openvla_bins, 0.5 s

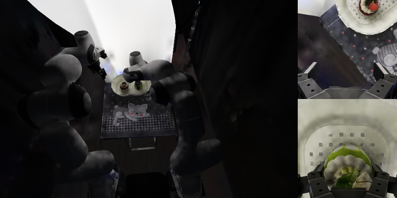R -88 -110 1347, 1 57 82, 9 82 -57, 61. L -336 -159 1116, 2 54 84, 82 47 -32, 85. Camera 1105, -2 -54 -84

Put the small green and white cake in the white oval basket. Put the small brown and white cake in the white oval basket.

131 120 103 128 128 128 254 128 128 128 128 128 128 254
